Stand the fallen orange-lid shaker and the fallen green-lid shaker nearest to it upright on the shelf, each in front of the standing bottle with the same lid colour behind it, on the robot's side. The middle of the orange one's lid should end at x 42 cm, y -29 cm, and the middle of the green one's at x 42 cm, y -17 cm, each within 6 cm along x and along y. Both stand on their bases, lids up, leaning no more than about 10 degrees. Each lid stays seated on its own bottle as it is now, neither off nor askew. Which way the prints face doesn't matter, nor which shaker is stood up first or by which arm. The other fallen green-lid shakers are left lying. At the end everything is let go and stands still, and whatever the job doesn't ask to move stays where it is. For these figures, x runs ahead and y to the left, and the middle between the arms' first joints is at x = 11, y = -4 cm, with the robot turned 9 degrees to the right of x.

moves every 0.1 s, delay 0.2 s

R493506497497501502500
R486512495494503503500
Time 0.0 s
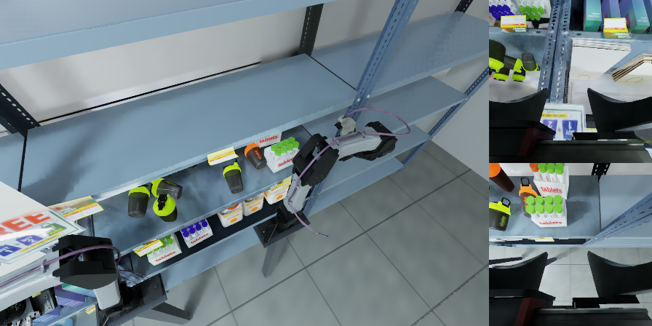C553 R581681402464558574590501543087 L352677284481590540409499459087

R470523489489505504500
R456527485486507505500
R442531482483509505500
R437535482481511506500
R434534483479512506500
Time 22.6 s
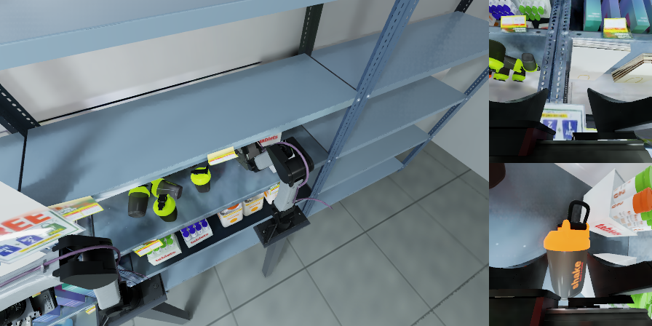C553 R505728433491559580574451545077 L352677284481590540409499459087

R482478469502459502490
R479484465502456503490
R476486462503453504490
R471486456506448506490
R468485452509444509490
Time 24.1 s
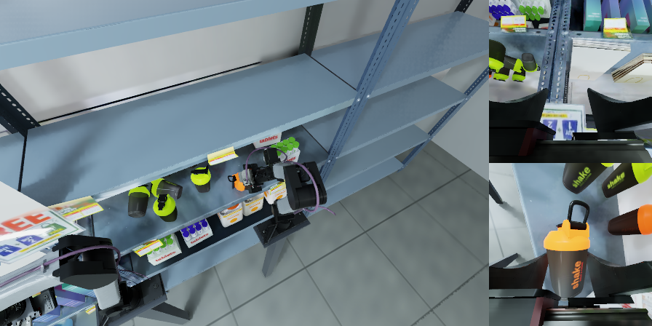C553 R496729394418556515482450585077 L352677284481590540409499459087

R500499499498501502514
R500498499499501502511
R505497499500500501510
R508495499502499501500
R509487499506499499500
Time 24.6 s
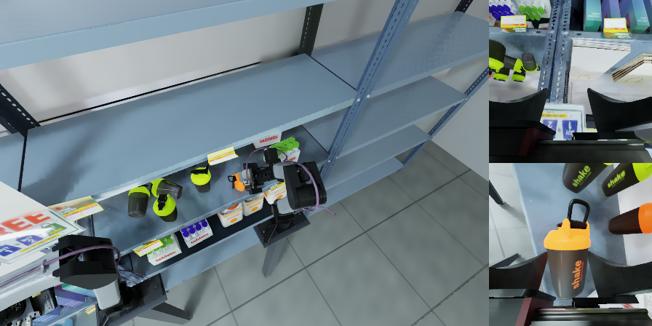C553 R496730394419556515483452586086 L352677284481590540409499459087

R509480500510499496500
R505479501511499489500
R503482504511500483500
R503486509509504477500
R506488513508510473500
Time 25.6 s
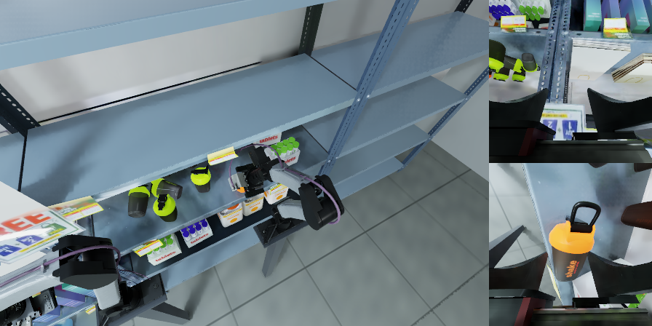C553 R503728391451584524471458586087 L352677284481590540409499459087

R522488525514529465500
R497493517508512481500
R479501511501499493500
R480499508500496500500
R483495507501496502500
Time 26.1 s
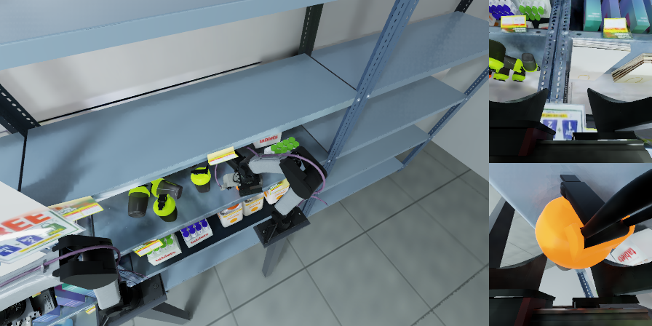C553 R512731394504594534480468593087 L352677284481590540409499459087

R487492506502497503500
R487492506502497503500
R487492506502497503500
R487492506502497502500
R490492506502497502500
R494495504
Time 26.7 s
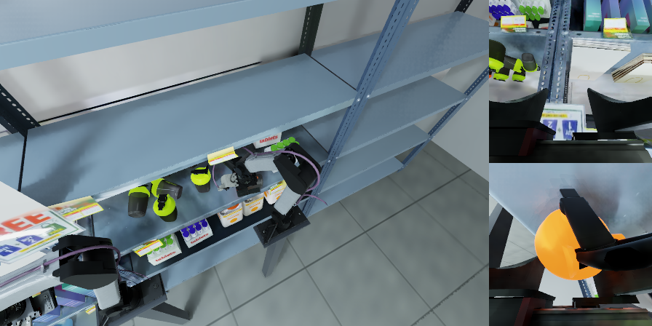C553 R510732395504594533479468592087 L352677284481590540409499459087

R498497502
R499498501
R499498501
hold
hold
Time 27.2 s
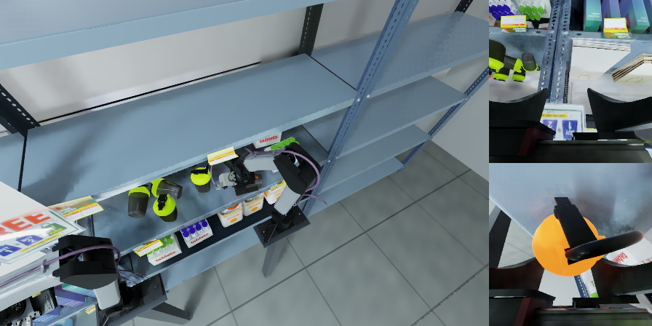C553 R508731396502594534478467592087 L352677284481590540409499459087

hold
hold
R501499500500501500460
R501500500500501500460
R501500500500500500460
R501500500500500500460
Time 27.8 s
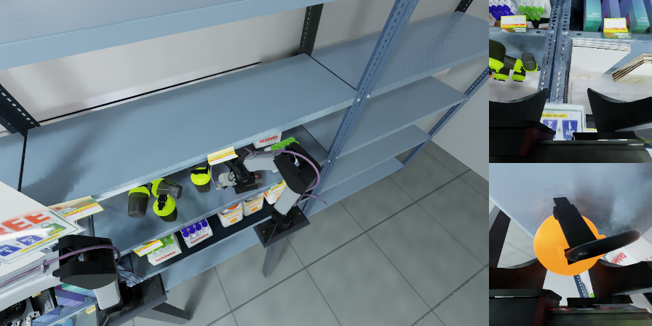C553 R507730396502594535477467591075 L352677284481590540409499459087

R501500500500500500460
R496497499499501506490
R490495498498501512490
R481486498497502524490
R475479499496504533490
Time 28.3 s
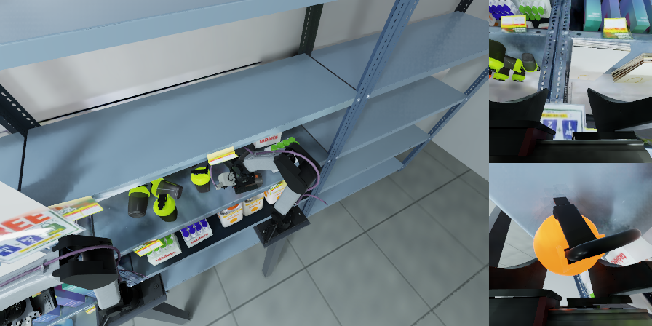C553 R507730396500594534478467592075 L352677284481590540409499459087

R467474501494506541490
R460475501492507546490
R458482500489508548490
R460489496485507547490
R466500493482505542490
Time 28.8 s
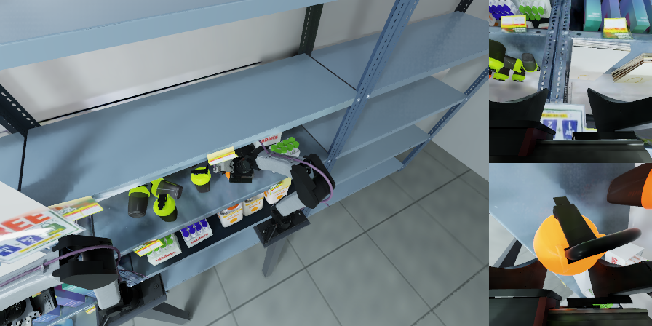C553 R492719401458583538502459591075 L352677284481590540409499459087

R469506492480504539490
R475512492480503534490
R480520490477502530490
R485523489478501526490
R488522489478501523490
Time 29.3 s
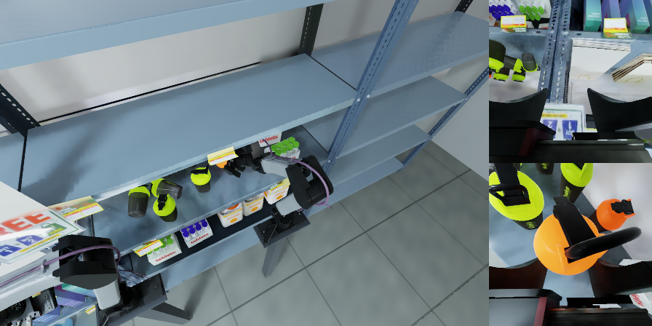C553 R475713408423550539529473592075 L352677284481590540409499459087

R491522489479500520490
R493522490481500518490
R497522491483499514490
R499523491485499511490
R503526492490500505490
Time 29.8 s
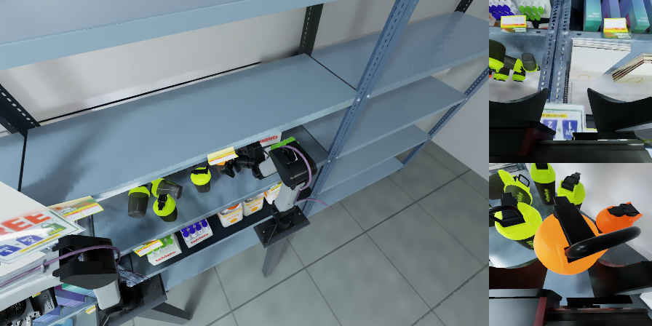C553 R468715411410527535535493594075 L352677284481590540409499459087

R506531492493501500490
R508526492494501498490
R507517493496501498490
R507510494497501499490
R507509494
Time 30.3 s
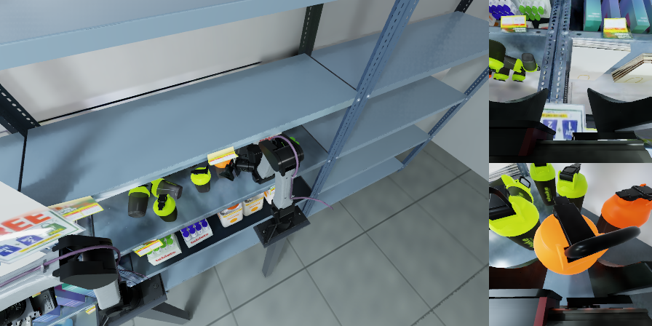C553 R467721410409523534534500594075 L352677284481590540409499459087

R507509494497501499490
R507509494497501499490
R505508496
R503505497
R501502498
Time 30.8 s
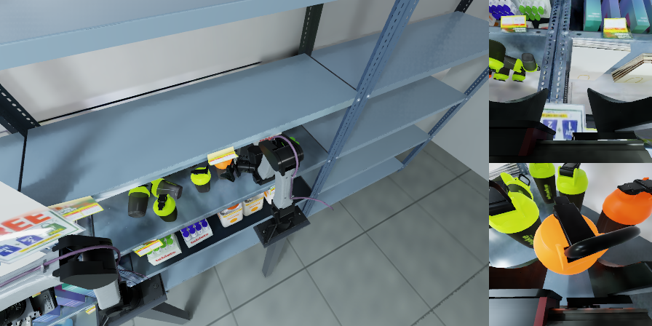C553 R468722410409524534535501594075 L352677284481590540409499459087

hold
hold
hold
R501499499500499500514
R501499498500499500513
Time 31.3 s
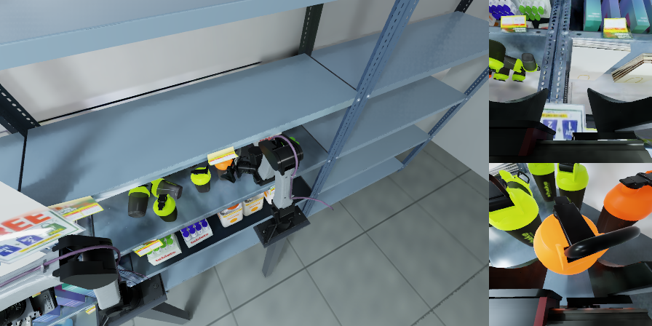C553 R468723409409525534535502593075 L352677284481590540409499459087

R507496493501497500512
R513493488501495501500
R528486483504494501500
R537479479506493502500
R536472482508494502500
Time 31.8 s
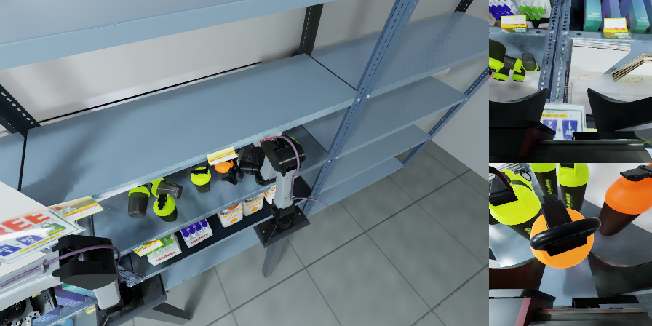C553 R472723407409526532535505594087 L352677284481590540409499459087

R529467486510494502500
R520471493507497501500
R516478500505501500500
R508485504504501500500
R503487506505500500500
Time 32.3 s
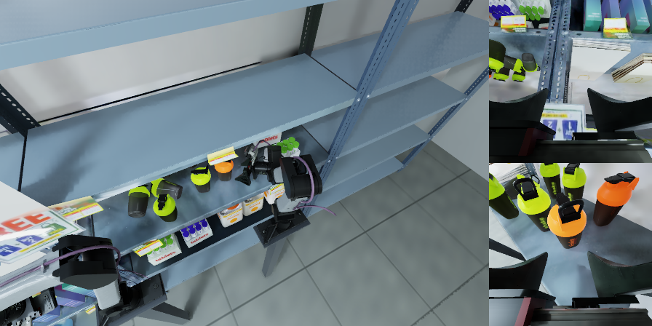C553 R487715401409526532535506594087 L352677284481590540409499459087

R499489506505499500500
R499489507505499500500
R499489507505499500500
R499489507505499500500
R499491506505500500500
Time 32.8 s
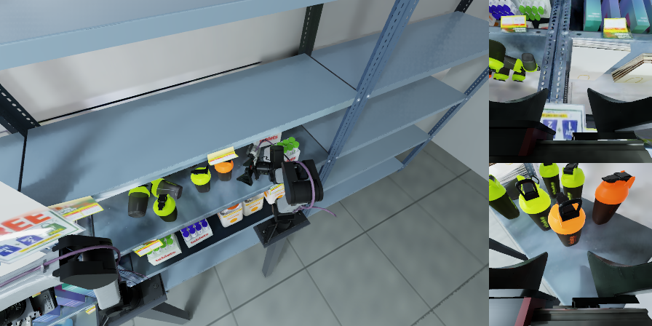C553 R488714401409526533536506593087 L352677284481590540409499459087

R499494504503500500500
R500497502
R500498502
hold
hold
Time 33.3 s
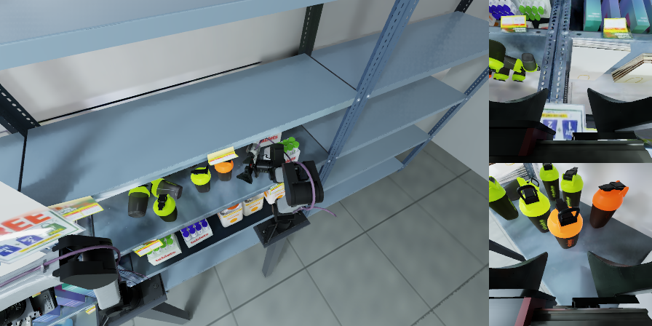C553 R488712402409524533535503594087 L352677284481590540409499459087

hold
hold
hold
hold
hold
